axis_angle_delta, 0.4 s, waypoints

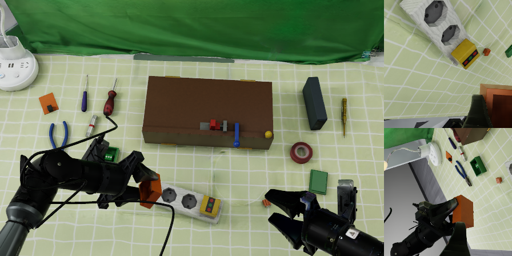R 207 -129 277, 48 76 -45, -44 -23 -87, 58. L 259 120 196, 15 -69 -71, 55 -54 64, 46. Camera 11 9 1027, 42 3 -91, 7 -100 0

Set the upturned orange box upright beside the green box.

right position: 1.6 -6.9 -3.3; rotation: -0.86 -0.51 -0.06 30.5; gripper: 6.0
left position: 1.8 10.0 -7.8; rotation: 0.85 -0.36 -0.38 31.1; gripper: 3.8
